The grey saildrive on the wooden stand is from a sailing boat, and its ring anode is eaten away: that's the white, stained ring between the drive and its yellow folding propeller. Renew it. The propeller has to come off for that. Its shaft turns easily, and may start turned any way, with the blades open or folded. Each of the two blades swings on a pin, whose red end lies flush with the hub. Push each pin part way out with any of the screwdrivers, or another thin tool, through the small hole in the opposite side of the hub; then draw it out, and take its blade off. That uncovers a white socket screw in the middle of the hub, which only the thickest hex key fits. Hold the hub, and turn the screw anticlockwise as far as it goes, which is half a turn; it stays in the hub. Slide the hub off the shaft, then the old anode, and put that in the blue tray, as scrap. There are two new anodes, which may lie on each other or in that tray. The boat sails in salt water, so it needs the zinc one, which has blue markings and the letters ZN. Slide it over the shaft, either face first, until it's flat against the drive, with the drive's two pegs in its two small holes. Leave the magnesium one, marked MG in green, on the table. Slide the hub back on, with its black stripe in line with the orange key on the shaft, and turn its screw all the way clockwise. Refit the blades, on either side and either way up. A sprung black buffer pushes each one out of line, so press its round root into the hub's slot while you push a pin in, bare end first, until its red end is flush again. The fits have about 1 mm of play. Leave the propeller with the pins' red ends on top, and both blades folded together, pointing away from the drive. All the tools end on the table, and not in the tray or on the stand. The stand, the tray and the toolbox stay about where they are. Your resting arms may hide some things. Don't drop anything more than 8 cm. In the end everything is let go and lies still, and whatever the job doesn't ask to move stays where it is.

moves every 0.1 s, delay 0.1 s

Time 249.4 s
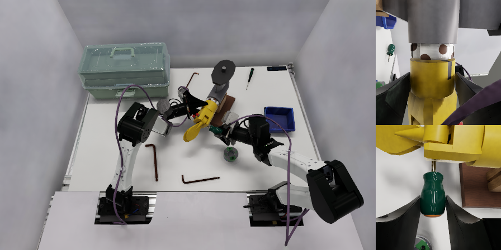C559 R524708363418529549547484587033 L519701389597486520484402512062

R527545477488504492490 L499497499
R527547477487504492490 L498498500
R522546478486504491490 L498498500
R518544482485504491490 L498498500
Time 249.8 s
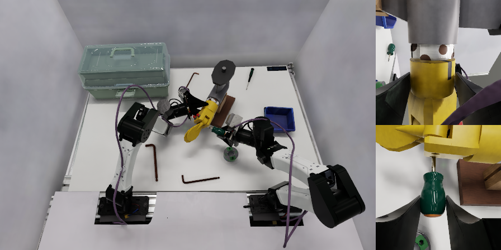C559 R527708361417527550547483587033 L519701389597486520484402512062

R514543485484505491490 L498497500
R513542487483506491490 L498497500
R513541487483506491490 L498498500
R513541488484506491490 L498497500
R515541489484507491490 L498498500
R515541489484507491490 L498498500
R515541489484507491490 L498498500
R514541489484507491490 L498498500
R514540488484506491490 L498498500
